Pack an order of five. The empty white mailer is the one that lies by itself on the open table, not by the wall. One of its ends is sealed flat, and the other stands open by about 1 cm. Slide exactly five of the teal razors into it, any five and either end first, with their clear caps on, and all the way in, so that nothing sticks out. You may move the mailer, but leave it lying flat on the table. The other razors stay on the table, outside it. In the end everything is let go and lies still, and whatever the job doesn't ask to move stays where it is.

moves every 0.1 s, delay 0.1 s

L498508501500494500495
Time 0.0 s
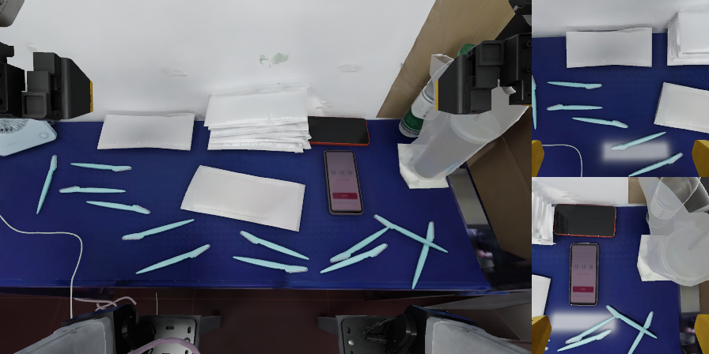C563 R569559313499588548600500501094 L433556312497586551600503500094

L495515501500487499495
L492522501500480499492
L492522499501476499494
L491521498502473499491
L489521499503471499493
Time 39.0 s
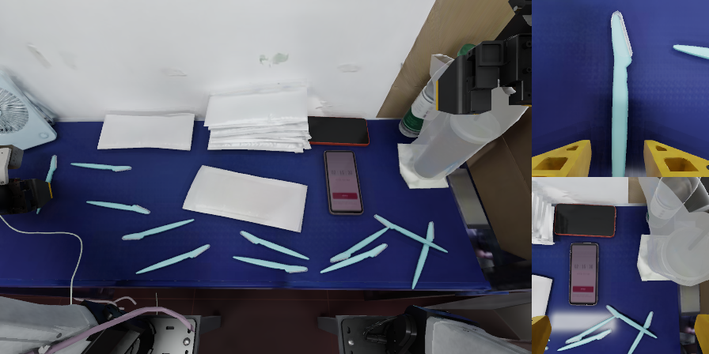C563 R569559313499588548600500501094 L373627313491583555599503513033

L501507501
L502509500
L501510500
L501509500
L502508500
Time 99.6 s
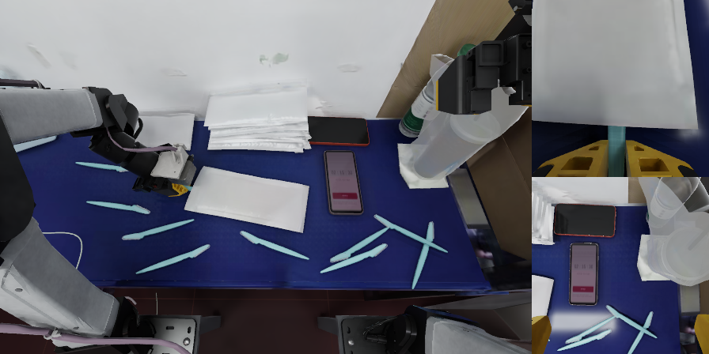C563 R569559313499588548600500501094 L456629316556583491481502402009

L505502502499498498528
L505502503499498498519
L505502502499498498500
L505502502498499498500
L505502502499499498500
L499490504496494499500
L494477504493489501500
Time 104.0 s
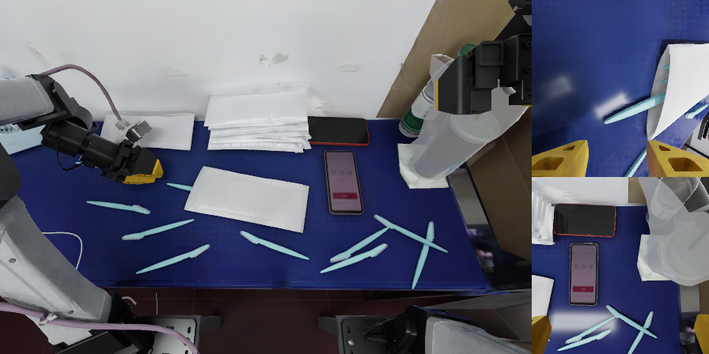C563 R569559313499588548600500501094 L439625321568573493573432493036

hold
hold
L500497501501499501500
L500494501
L504498499502500502500
L507502498502500502500
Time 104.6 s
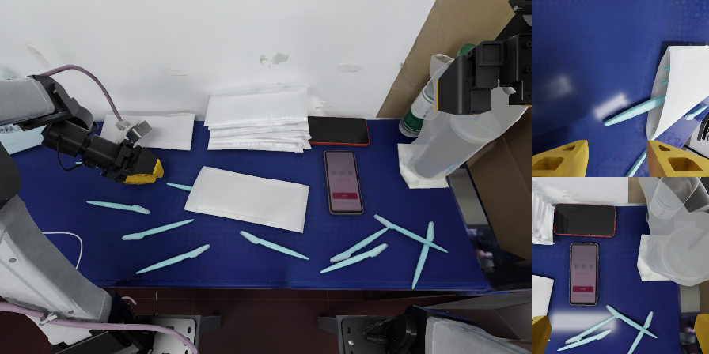C563 R569559313499588548600500501094 L439626321568573493573432493036

L509502497
L508499498502500502500
L506496500503500502500
L506495499503500502500
L507496499503500502500
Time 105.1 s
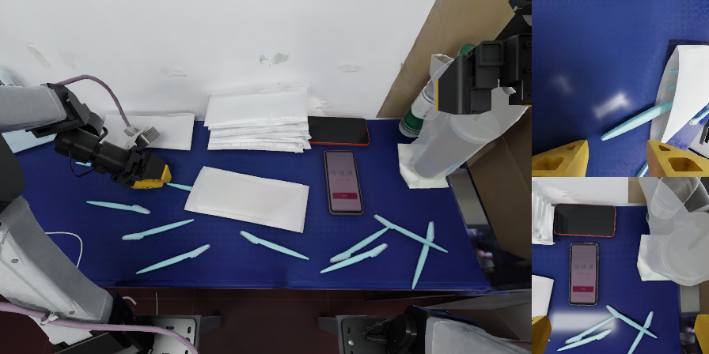C563 R569559313499588548600500501094 L443629320568573493573432494036

L509496498
L511496497
L512496496
L513496496
L513496495500501501500
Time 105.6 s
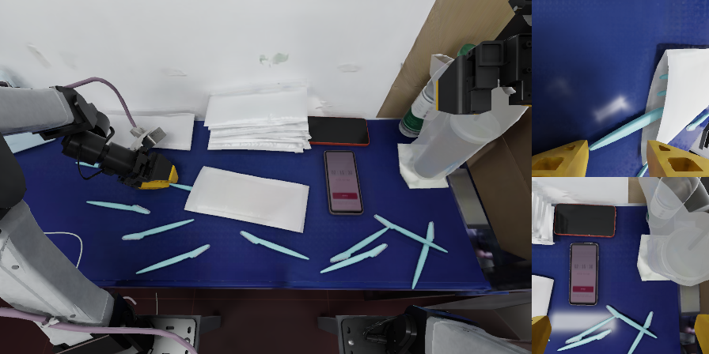C563 R569559313499588548600500501094 L447629319568573495573432493036

L513495495500501500500
L513495495500501498500
L514494495500501498500
L514494496501501497500
L516493495501501497500
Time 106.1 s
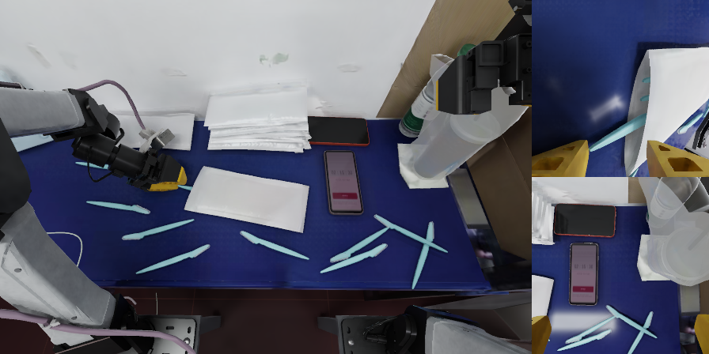C563 R569559313499588548600500501094 L452629318570571493570429493036

L516493495501500496500
L516493495500500496500
L515493496500500496500
L515494496
L513494497
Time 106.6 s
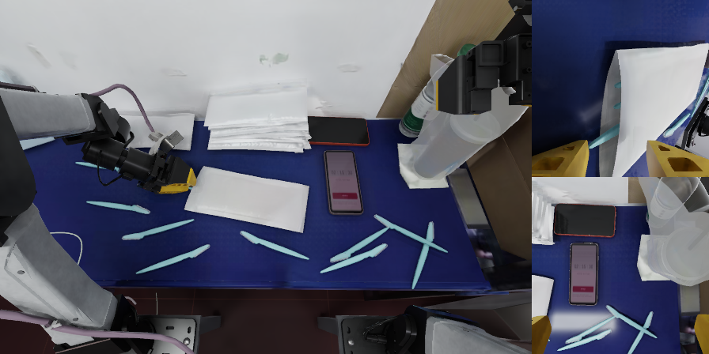C563 R569559313499588548600500501094 L458628317575566493566425494036

L509494497
L507495497
L507495497
L508495497
L505495497
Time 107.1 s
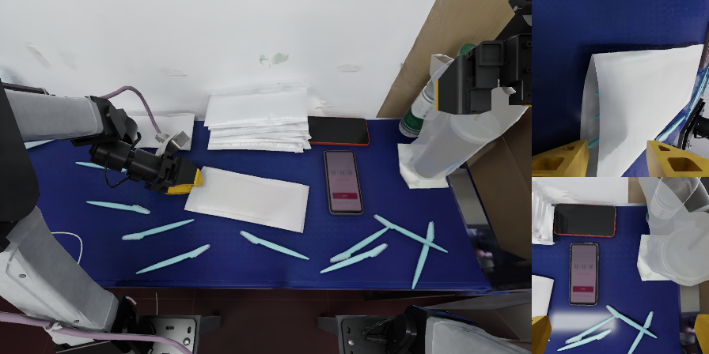C563 R569559313499588548600500501094 L462628316576565493565424494036

L502495498
L501497497
L501499496500501501500
L501499496
L500499497
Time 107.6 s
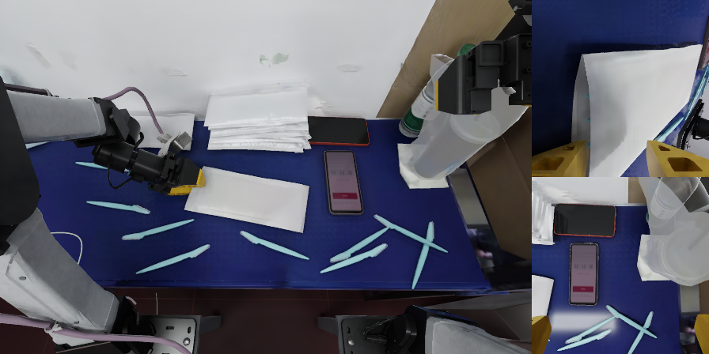C563 R569559313499588548600500501094 L463628316576565493564424495036

L500499498
L500499498
L500499498
L500499498
L500499498
L500499498
L500499498
L500499498
L499499499
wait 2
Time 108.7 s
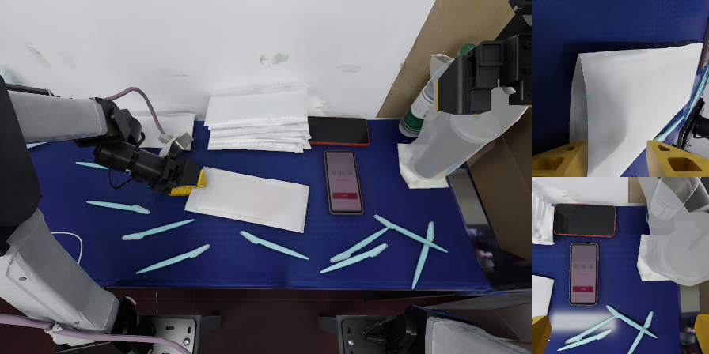C563 R569559313499588548600500501094 L464628316576565493565424494036

hold
L489498504501500503500
L480497509502500504500
L476496511503500504500
L476495516505500503500
L490484508508505499500
L505474501510511495500
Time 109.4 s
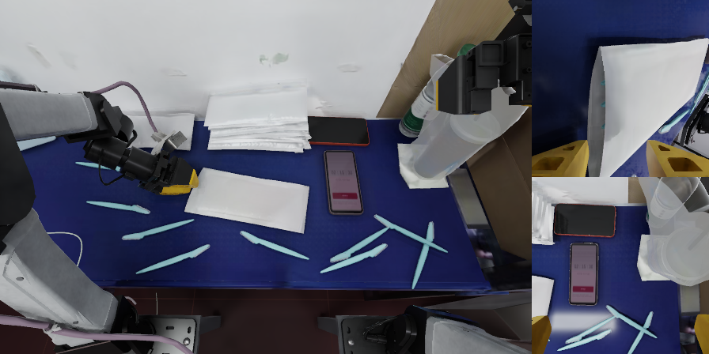C563 R569559313499588548600500501094 L459626315573568490568427494036

L508463501515515495500
L507453507521517496500
L504462513539528493500
L501477514552538490500
L499489511559547488500
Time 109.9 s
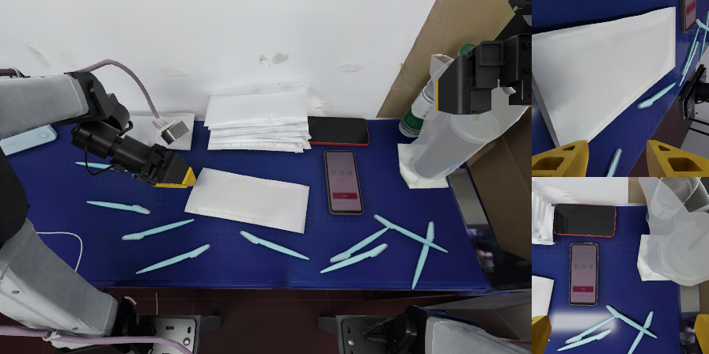C563 R569559313499588548600500501094 L462615312573566485559427466036

L499492509563551487500
L499492510566553486500
L499492510567554486500
L511491500551543491500
L522490490536531497500
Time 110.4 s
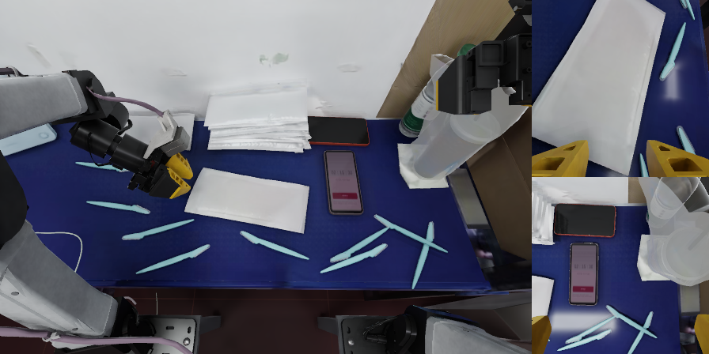C563 R569559313499588548600500501094 L462614312574566485508469405036

L523490488522518500500
L524490485513511502500
L525494483509508504500
L530494478507508505500
L521494485504503504500
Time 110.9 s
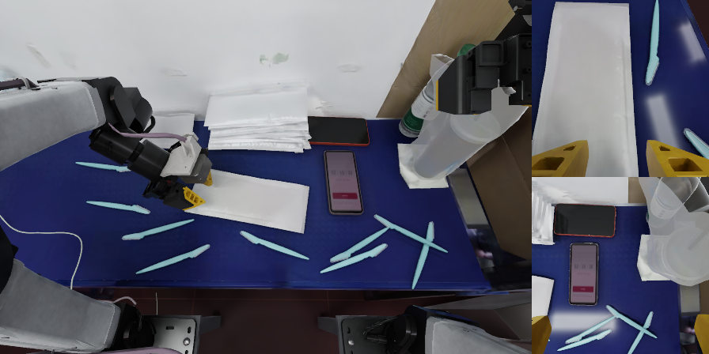C563 R569559313499588548600500501094 L474611304567572483480495402036

L521494486503502504500
L524495484503502505500
L530494477503504506500
L521494486502501504500
L520496487502500504495
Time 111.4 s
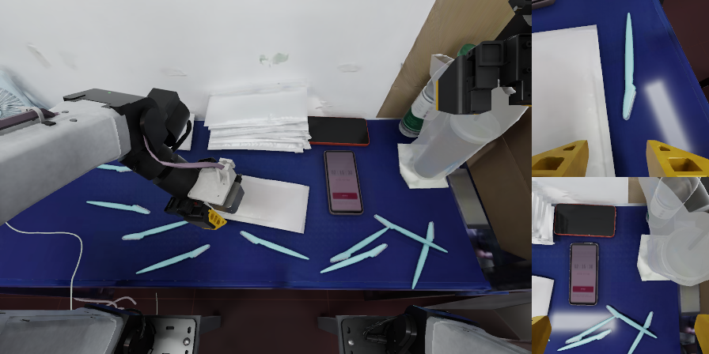C563 R569559313499588548600500501094 L485610294559578480469499405036

L520499487502501505495
L522499484502502505500
L517498490502500504500
L510504497501498503500
L506509501501497503500
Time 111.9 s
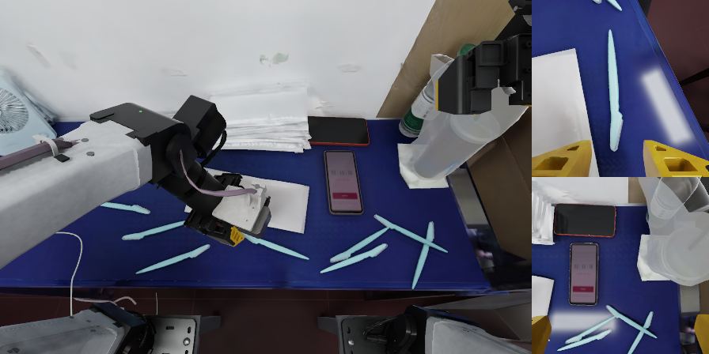C563 R569559313499588548600500501094 L493610288551583480462501407032

L504511502500497502500
L504510501500497502500
L503508502499497501500
L503508502
L503508503499498501500
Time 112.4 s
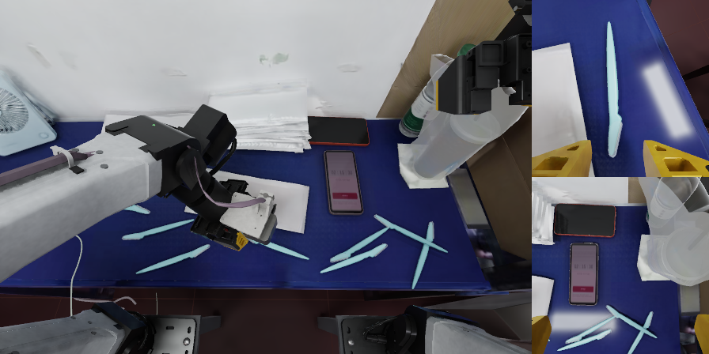C563 R569559313499588548600500501094 L494614287548586482463501407032

L503508503
L503508503
L502508503
L502506502
L503504502
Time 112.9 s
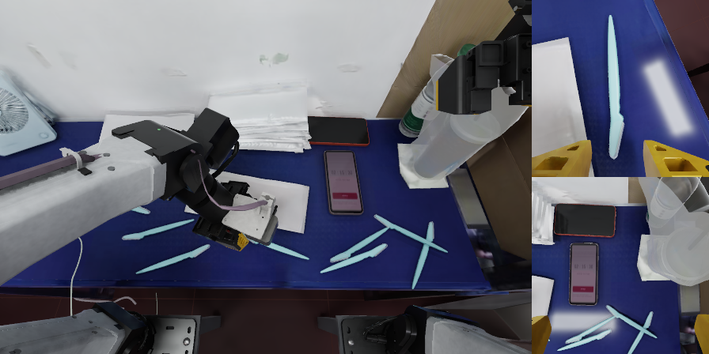C563 R569559313499588548600500501094 L494616287547587483464501407032

L503503502
L503503502
L503503502
L503502503
L503502503
L503501502
L503500502
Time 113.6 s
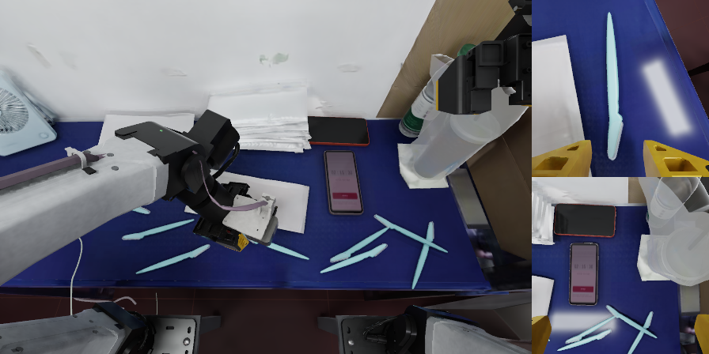C563 R569559313499588548600500501094 L494617287547587482464500407032

L503500502
L503500502
L503500502
L503500502
L503499502
L502498501
L502498501
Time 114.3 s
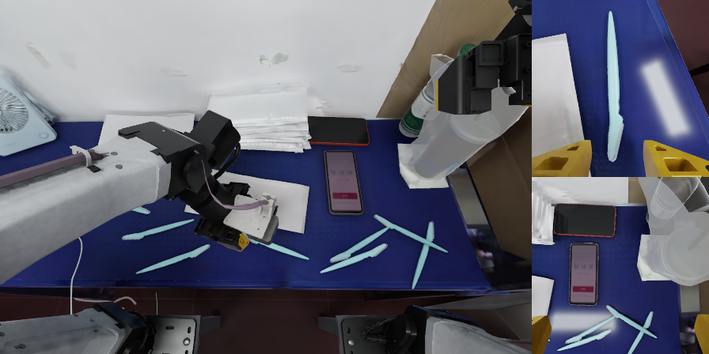C563 R569559313499588548600500501094 L494618288546587482465499407032

L502498501
L505506499
L509514496500499500500
L511522491499499500500
L510523490
L508520492
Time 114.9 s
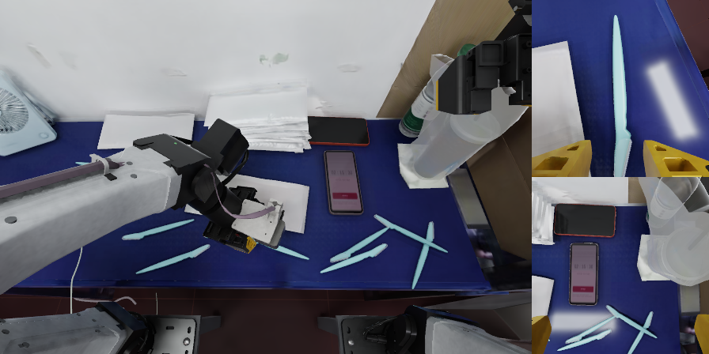C563 R569559313499588548600500501094 L497622287548586484464503407032

L506517494499498502495
L504514495499498501495
L501512497
L499511498
L500510498
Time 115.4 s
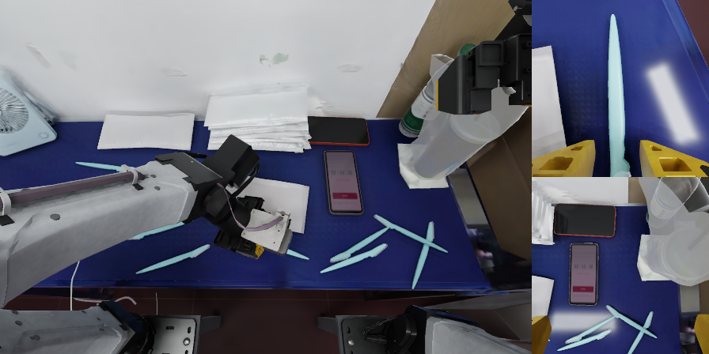C563 R569559313499588548600500501094 L500628286549586484465502406028

L500510498
L499509498
L498507498
L498506498500500502489
L498506497499500502489
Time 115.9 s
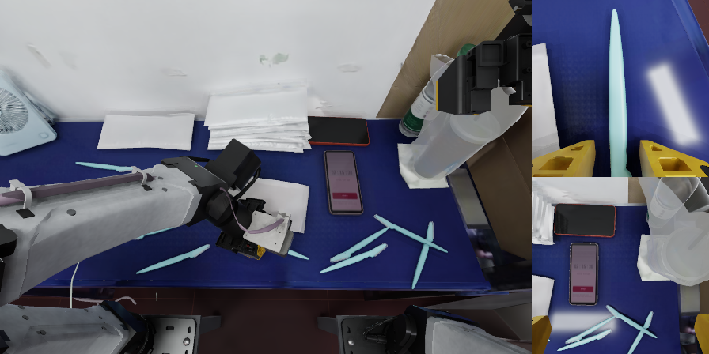C563 R569559313499588548600500501094 L501630286549586484466503406025

L498505498499500502495
L498504499
L497503499500500502484
L497501499500501502484
L497501500501501502492
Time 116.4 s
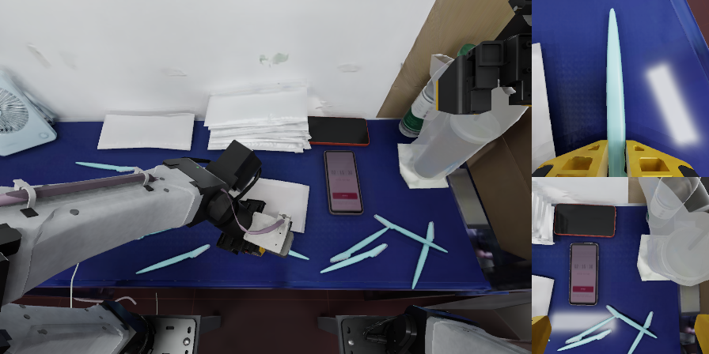C563 R569559313499588548600500501094 L501631286549586484466502406010

L497501500501501501492
L497502500501501502492
L497502499
L497501500
L497501500
L497501500
L497502500
L497502500
L497502500
L497501500
L497501500
L498501500
L498490500501498501492
L499479500500496501492
L497461502501493502492
L500445509504491500492
L493447519507490498492
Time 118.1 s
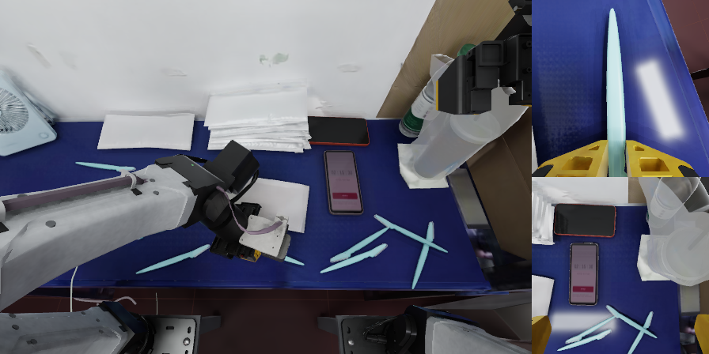C563 R569559313499588548600500501094 L498626282544588481469495405010

L482458523507490498492
L474471521504491499492
L469478523505494499492
L467480524507496498492
L465482524508497498492
